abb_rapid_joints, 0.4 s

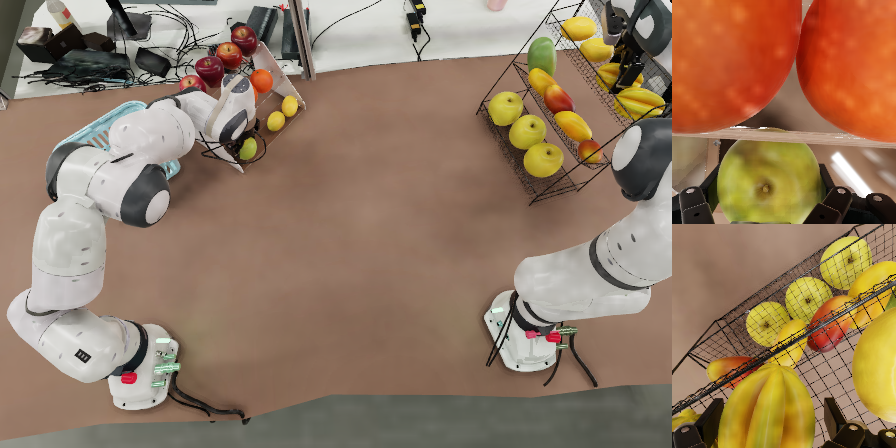R joints -12 3 -12 -99 -4 100 -94, 511 -780 382, -8 -7 -99, 94 -33 -5, 84. L joints -38 43 12 -93 7 137 -85, 639 246 47, 12 17 -98, 78 -63 -1, 79. Camera -160 -21 1158, 40 -2 -92, -9 -100 -2
T_ROB_R: MoveAbsJ [-12.5,3.0,-12.4,-99.4,-3.5,99.6,-94.4], vmax, fine, tool0;
T_ROB_R: g_MoveTo 84.0;
T_ROB_L: MoveAbsJ [-38.1,43.5,11.6,-92.5,6.9,137.1,-84.8], vmax, fine, tool0;
T_ROB_L: g_MoveTo 79.2;

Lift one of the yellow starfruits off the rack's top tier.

T_ROB_R: MoveAbsJ [-12.5,2.4,-12.3,-100.0,-3.7,99.8,-94.3], vmax, fine, tool0;
T_ROB_R: g_MoveTo 83.5;
T_ROB_L: MoveAbsJ [-37.7,43.7,11.2,-92.1,6.6,137.0,-84.6], vmax, fine, tool0;
T_ROB_L: g_MoveTo 39.4;
